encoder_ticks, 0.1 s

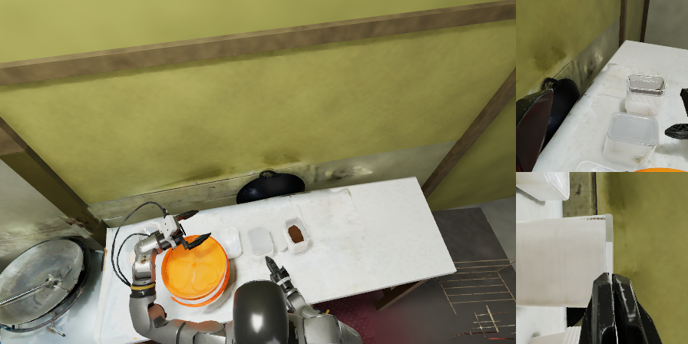R joints -2 -30 52 -12 -66 23 -16, 272 -31 102, 89 45 -2, 3 -1 100, 1. L joints -37 74 4 6 -62 33 -65, 320 167 331, 46 -88 -10, -89 -46 -2, 81. Camera -100 7 1187, 57 -2 -82, -7 -100 -2
2020,1704,2637,1908,1291,2315,1868,1,1625,2885,2093,2114,1342,2426,1309,81

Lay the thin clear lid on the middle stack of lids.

2019,1706,2641,1906,1280,2320,1866,1,1625,2885,2093,2114,1342,2426,1309,82
